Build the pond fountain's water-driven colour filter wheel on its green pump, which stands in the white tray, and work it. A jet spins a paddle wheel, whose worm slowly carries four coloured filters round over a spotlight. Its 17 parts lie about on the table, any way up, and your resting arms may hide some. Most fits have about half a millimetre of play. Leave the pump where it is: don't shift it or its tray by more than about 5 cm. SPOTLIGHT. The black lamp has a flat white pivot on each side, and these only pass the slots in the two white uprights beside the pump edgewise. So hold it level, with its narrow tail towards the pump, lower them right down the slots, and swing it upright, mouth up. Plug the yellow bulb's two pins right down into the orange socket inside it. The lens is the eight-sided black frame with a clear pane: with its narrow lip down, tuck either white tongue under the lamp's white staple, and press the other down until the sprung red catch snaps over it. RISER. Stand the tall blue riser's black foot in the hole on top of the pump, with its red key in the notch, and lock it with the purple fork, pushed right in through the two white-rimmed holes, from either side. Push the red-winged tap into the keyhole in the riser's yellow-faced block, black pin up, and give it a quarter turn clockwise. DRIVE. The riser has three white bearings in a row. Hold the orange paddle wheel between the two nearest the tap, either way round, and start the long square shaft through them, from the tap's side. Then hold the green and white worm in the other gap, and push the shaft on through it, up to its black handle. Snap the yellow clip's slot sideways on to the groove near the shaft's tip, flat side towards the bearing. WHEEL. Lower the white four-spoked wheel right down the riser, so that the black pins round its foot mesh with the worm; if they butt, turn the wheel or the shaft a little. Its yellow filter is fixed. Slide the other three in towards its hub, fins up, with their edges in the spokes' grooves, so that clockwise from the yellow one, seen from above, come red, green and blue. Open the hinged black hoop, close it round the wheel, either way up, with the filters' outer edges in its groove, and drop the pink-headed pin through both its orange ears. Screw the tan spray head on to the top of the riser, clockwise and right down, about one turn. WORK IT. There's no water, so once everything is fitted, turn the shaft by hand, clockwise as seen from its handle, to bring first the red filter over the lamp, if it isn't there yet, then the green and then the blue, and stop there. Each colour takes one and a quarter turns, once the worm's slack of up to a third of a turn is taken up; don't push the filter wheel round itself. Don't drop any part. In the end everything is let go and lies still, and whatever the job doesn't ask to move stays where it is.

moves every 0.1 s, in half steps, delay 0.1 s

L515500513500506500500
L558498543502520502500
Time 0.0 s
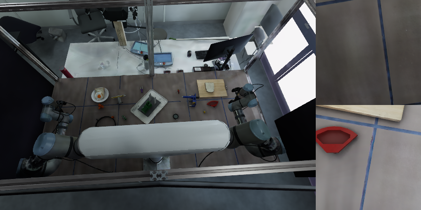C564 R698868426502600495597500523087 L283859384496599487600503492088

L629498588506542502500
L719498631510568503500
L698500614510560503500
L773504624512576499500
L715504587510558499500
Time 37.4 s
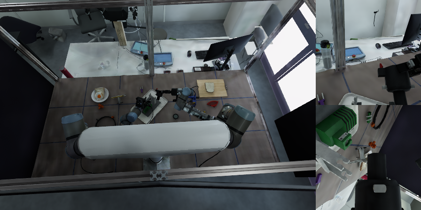C564 R508845454404522514473415454061 L482838430538546580592490463041

R502380500
R502404500
R502432500
R500460500
R500478500
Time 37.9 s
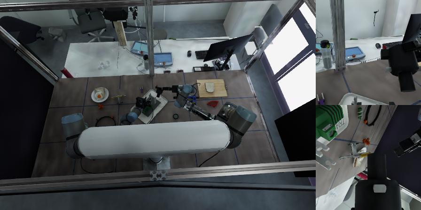C564 R508832454404522514473415454061 L482838430537546580592490463041

R500490500
hold
R500504500
R500508500
R500508500
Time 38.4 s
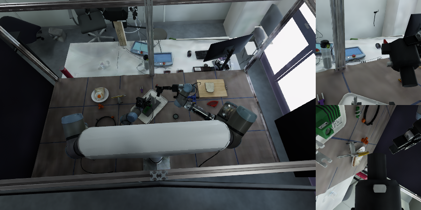C564 R508830454404522514474415454061 L482838430537546580592490463041

R500508500
R500508500
R500506498
R500504498
hold
hold
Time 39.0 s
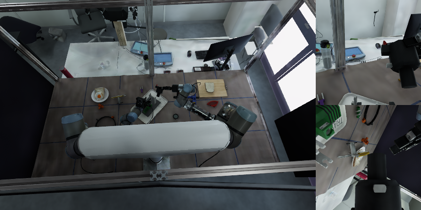C564 R508831454404522514474415454061 L482838430537546580592490463041

R494508506496502502490
R477530519487510509490
R456562533475520521490
R435598546462530532490
R423628552451536543490
R423652548443540551490
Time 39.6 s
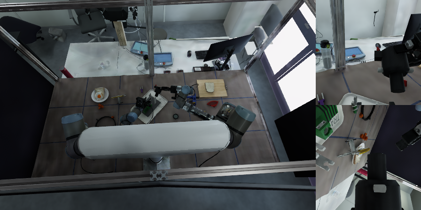C564 R502842459404514523479407469061 L482838430537546580592490463041

R432658538441540553490
R446648525445536549490
R463618514456528539490
R478578507470520528490
R486546503481512517490
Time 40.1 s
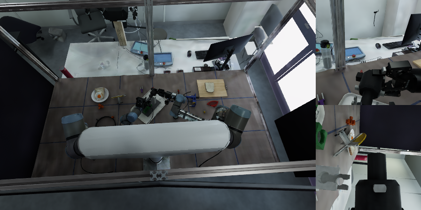C564 R494862463407501537497400495061 L482838430538546580592490463041

R492522502489506509490
R494508502496502506490
R496500500
R496498500
R496496500
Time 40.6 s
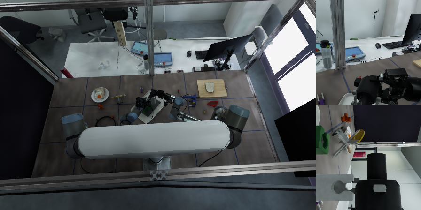C564 R494865463408499539501400499061 L482838430538546580592490463041

R498496500
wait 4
R500502500
R500504500
R502506502
R502508502
R502510502
R500510500
R500510500
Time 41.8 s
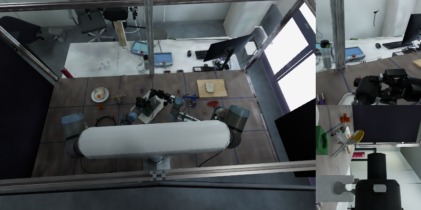C564 R493865463408498539502400499061 L482838430538546580592490463041

R500510500
R500510500
R500510500
R500512500
R500512500
